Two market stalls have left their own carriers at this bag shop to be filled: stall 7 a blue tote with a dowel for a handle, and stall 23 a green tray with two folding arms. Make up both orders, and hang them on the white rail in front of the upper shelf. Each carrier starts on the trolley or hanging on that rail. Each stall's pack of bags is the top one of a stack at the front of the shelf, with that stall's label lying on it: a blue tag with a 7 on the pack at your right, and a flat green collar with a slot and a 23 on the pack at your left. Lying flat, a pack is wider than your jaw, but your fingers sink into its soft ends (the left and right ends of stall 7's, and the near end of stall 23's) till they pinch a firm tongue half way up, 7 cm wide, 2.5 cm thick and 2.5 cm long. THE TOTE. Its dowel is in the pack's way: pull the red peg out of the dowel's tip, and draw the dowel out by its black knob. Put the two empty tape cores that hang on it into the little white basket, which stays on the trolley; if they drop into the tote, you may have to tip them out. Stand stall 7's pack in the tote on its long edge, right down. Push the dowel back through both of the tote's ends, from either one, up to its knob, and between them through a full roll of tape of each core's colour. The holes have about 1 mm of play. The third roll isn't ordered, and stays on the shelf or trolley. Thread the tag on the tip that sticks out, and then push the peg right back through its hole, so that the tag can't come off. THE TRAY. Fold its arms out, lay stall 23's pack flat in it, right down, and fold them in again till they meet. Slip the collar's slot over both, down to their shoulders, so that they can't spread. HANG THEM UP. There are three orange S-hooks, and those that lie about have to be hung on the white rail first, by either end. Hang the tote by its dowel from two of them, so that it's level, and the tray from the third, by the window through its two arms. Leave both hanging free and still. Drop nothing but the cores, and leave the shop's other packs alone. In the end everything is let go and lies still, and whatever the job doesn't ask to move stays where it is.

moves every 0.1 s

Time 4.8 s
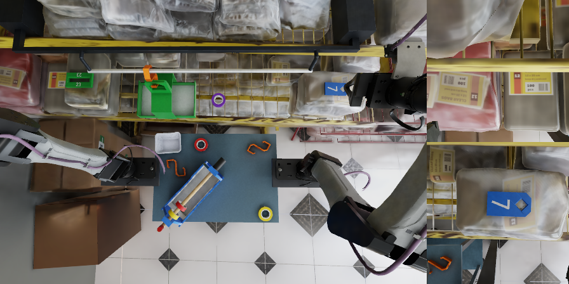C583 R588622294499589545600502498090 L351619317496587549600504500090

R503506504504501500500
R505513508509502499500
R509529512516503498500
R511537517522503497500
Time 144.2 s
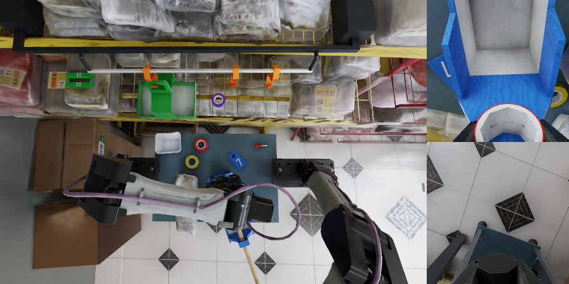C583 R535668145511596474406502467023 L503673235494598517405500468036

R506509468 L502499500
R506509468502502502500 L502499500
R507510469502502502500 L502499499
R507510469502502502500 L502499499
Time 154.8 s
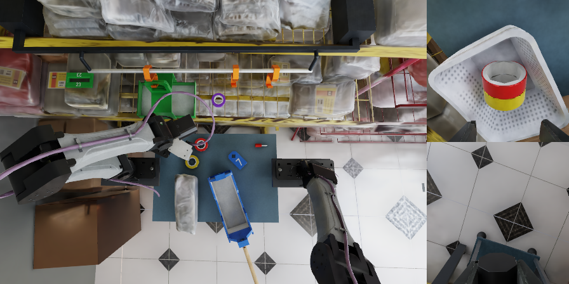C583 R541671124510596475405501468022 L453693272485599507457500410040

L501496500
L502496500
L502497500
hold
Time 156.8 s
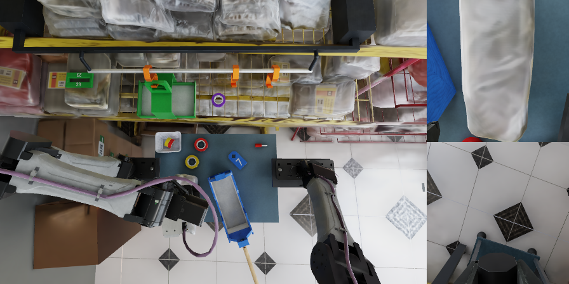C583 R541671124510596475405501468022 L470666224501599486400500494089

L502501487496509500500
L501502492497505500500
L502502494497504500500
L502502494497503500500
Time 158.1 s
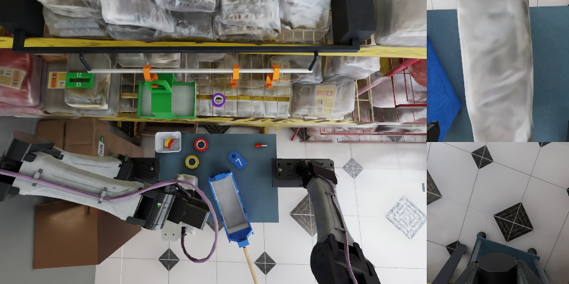C583 R541671124510596475405501468022 L471667221500598482400501501089

L507523495500498498500
L506537494500497500500
L504543494501497501500
L505537495500497500500
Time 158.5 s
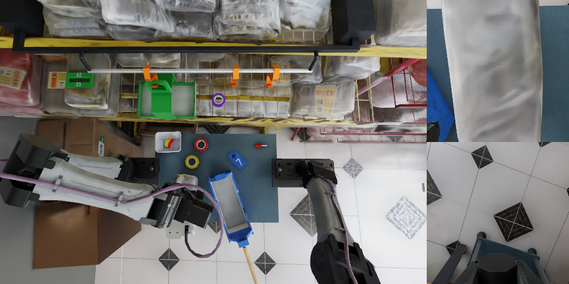C583 R541671124510596475405501468022 L471678220498599483400498501089

L506530495500497498500
L507523495499497497500
L505521496499497497500
L503519497
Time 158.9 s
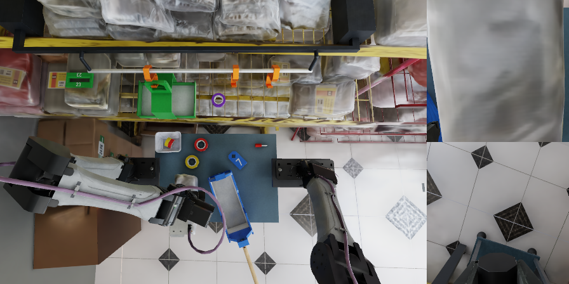C583 R541671124510596475405501468022 L472685218499598482400499500089

L501518498500498499500
L500513498
L500508500
L499504501
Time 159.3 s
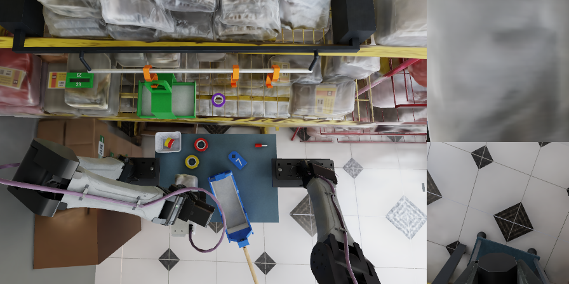C583 R541671124510596475405501468022 L473688217501598482400501500089

L498503502
L497503502
L496503502
L497503502
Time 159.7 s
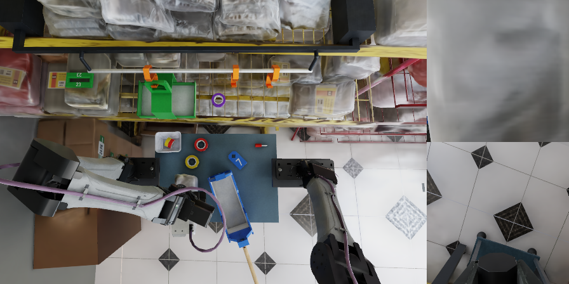C583 R541671124510596475405501468022 L473689217501598482400500499089

L497502502
hold
hold
hold
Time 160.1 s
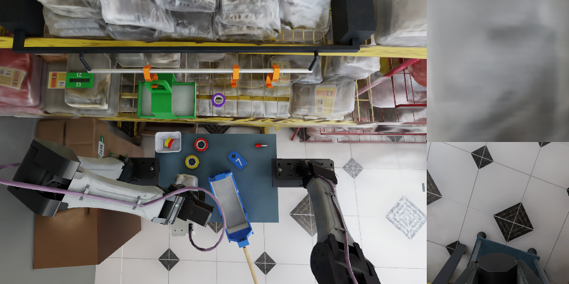C583 R541671124510596475405501468022 L472689218500598482400500498089

hold
L501500501501500500460
L501500501501500500460
L501500500501500500460
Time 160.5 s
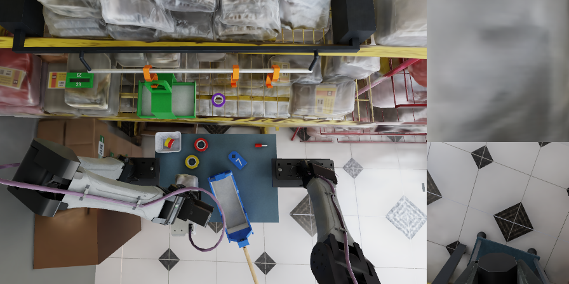C583 R541671124510596475405501468022 L472689218500598482400500498064

L501500501501500500460
L501500501501500500460
L501500501501500500460
hold
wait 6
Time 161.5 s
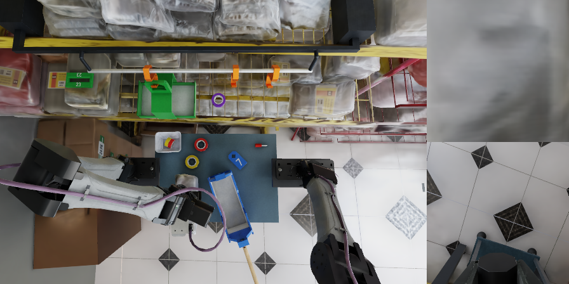C583 R541671124510596475405501468022 L472689218500598482400499498064

L498491501
L496482502500500502490
L495465502
L496450501
L502434493497497497490
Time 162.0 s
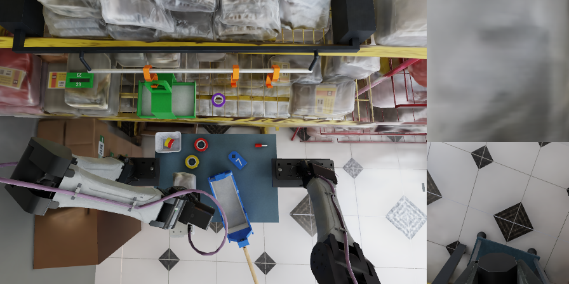C583 R541671124510596475405501468022 L472681219497599486400497498064

L505427488496495494490
L506425481495495493490
L505426477495496493490
L509433479495501494490
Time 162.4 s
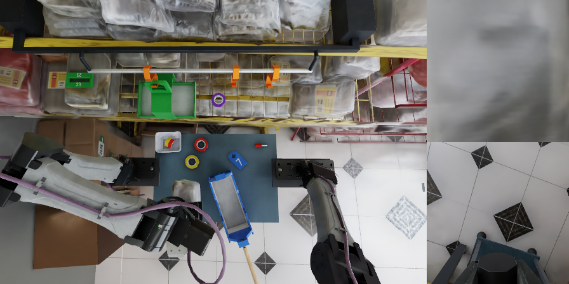C583 R541671124510596475405501468022 L476660212506598483400505496064

L513439482494505493490
L523447491495508493490
L530451495495510493490
L535457502494504492490
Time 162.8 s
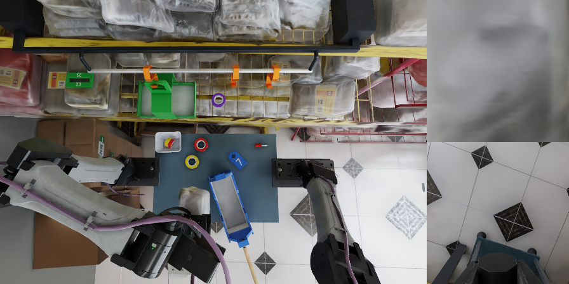C583 R541671124510596475405501468022 L484645209510598482401511501064

L537461506493498490490
L536472508493491490490
L536480509494486491490
L539492510495481491490
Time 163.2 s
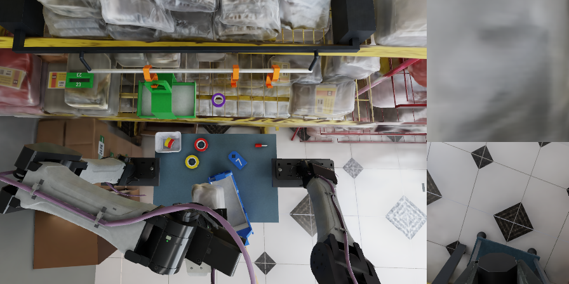C583 R541671124510596475405501468022 L494640213516597482401515491064

L544498511495476490490
L542498508495478489490
L537497506495481489490
L526493502495488490490
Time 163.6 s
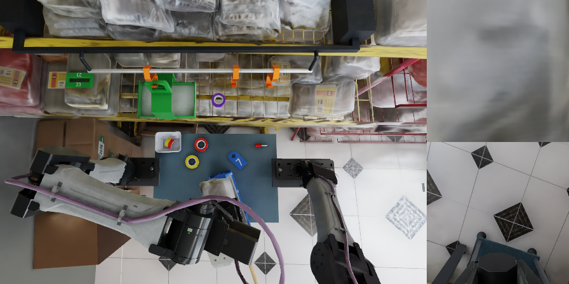C583 R541671124510596475405501468022 L503644216522597486406518472064

L518490500495493491490
L513489499495496492490
L511489499495498493490
L510489499496499493490
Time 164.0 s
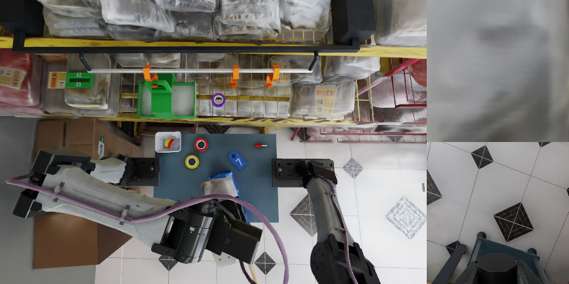C583 R541671124510596475405501468022 L504644217524596487407519468064

L510489499496499493490
L509489498496499493490
L506490497496500495490
L502491497497500496490
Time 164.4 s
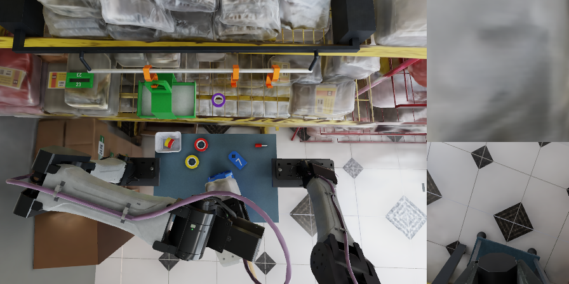C583 R541671124510596475405501468022 L507643216528595485408522467064

L500492498498501497490
L499493499
L499496499
hold
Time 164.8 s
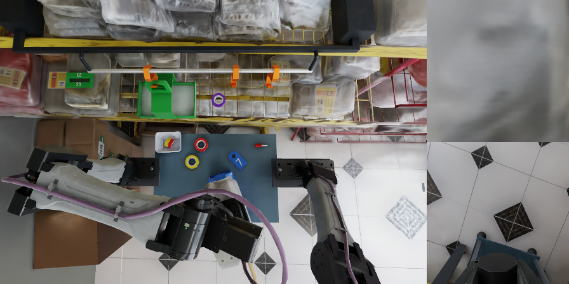C583 R541671124510596475405501468022 L507641216530594484409523466064

hold
hold
L500507500
L500513501
L500518502
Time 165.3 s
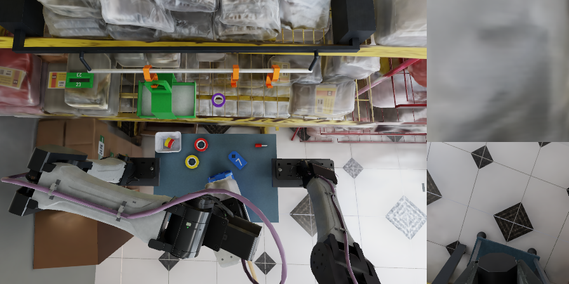C583 R541671124510596475405501468022 L506644216529594484408522466064

L500518502
L502514501
L503512500
L503507502499500497490
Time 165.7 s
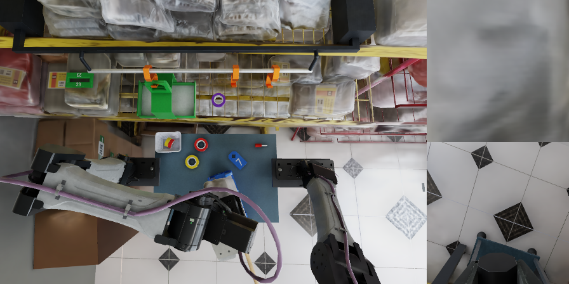C583 R541671124510596475405501468022 L505649217528595484408522467064

L503506503
L503506505
L502507507
L501510507
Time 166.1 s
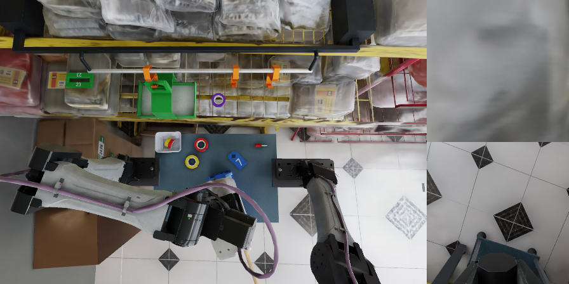C583 R541671124510596475405501468022 L506650217530594481409523466064

L500513506
L500516505504499501490
L500517505505499502490
L500519503507499502490
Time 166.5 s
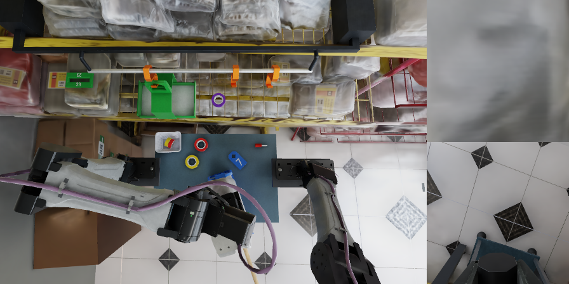C583 R541671124510596475405501468022 L506653217530593481409523466064

L500522502508499503490
L501526502509499504490
L501528501509499504490
L501528502508498504490
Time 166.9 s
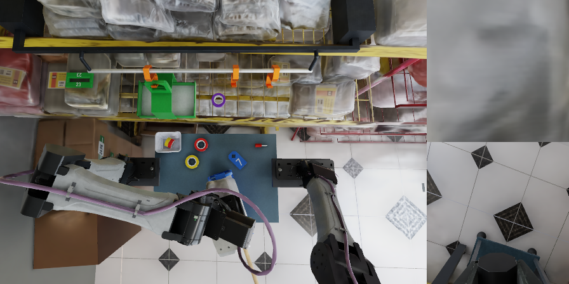C583 R541671124510596475405501468022 L507658216530594485408524468064

L499526502507498504490
L497520502506498503490
L495516502505498503490
L493513501504498502490
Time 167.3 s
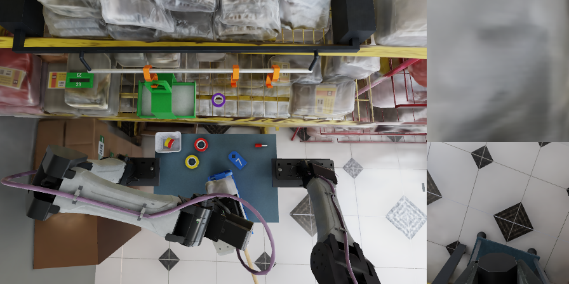C583 R541671124510596475405501468022 L506661216529595488408524469064

L492511501504498502490
L491509501503498502490
L492506501503498501490
L493509502503499501490
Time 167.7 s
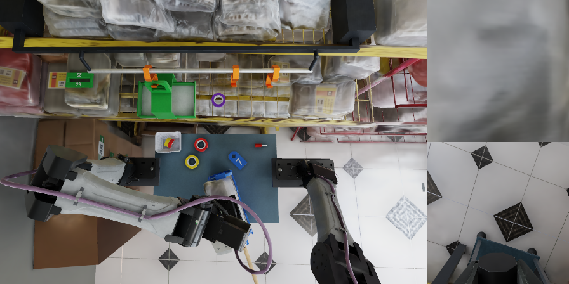C583 R541671124510596475405501468022 L505663215529595489408524468064

L494512502503499501490
L495515503502499504490
L496516503502500506490
L499518504501500510490
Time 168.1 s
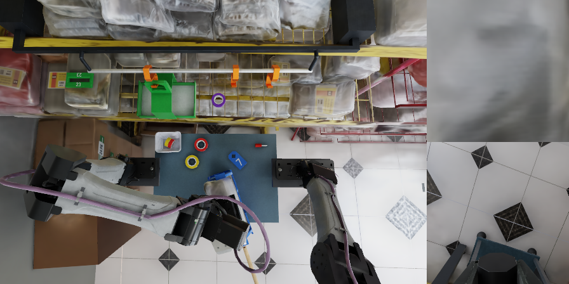C583 R541671124510596475405501468022 L505665215529595489409524468064

L502522504499501513490
L503524504498501516490
L503521504498501516490
L503518504498501516490
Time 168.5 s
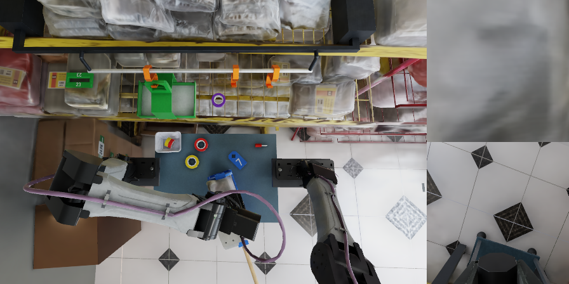C583 R541671124510596475405501468022 L508671216519597486407513467064

L503516504498501515490
L503518503498501513490
L501520502498501511490
L499525501498501508490
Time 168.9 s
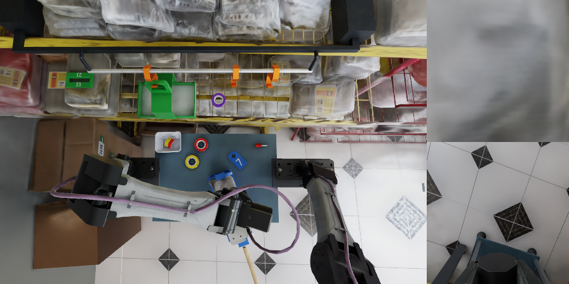C583 R541671124510596475405501468022 L510675217510598484406504466064

L499529501499501506490
L498530501499501505490
L497533502500501505490
L496531502500501505490
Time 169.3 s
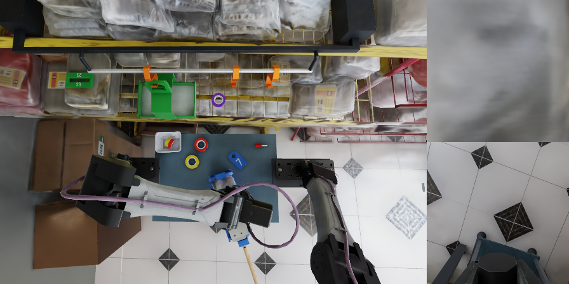C583 R541671124510596475405501469022 L511681217509598482406503467064

L496529502501501505490
L495522502501501505490
L495517502501500504490
L494513502501500504490
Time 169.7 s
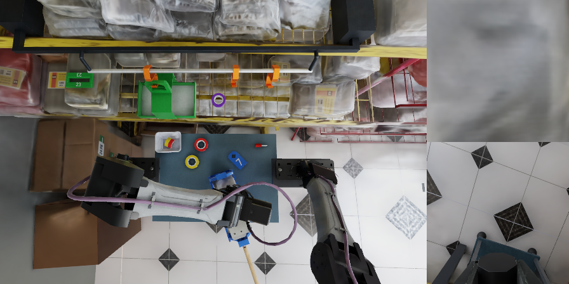C583 R541671124510596475405501469022 L511684217509598482406502467064

L494512503501500504490
L494511503501500505490
L494511503501500505490
L494510503501500505490
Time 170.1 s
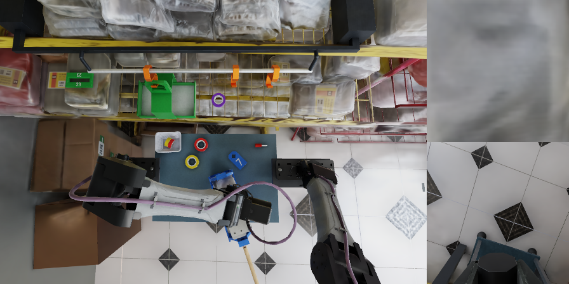C583 R541671124510596475405501469022 L511686217508598482406501467064

L494507502501500504490
L495503501
L496501500
L496501500
L496501500
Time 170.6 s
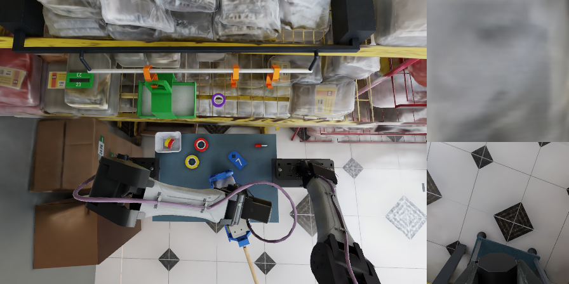C583 R541671124510596475405501469022 L511687218507598482406501467064

L496501500
L497501500
L497501500
L498501500
L498501500
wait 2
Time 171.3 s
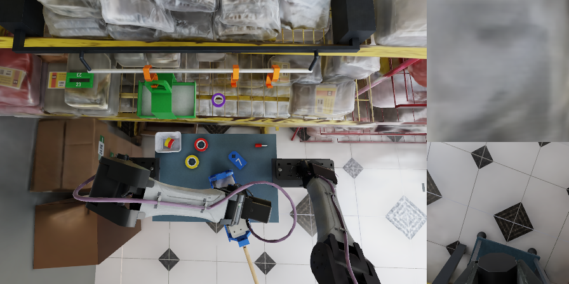C583 R541671124510596475405501469022 L511687218506598483406500467064

L499500500500500500521
L499500500500500500521
L499500500500500500517
hold
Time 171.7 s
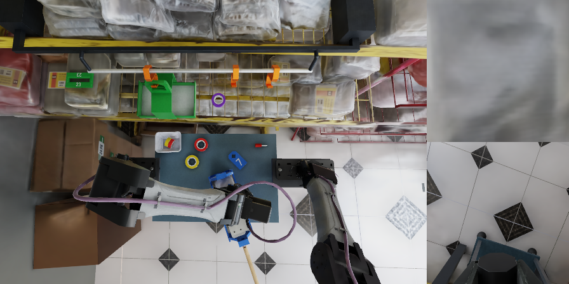C583 R541671124510596475405501469022 L511687218506598483406500467083

hold
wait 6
L499489500
L498478501500500501500
L499464501
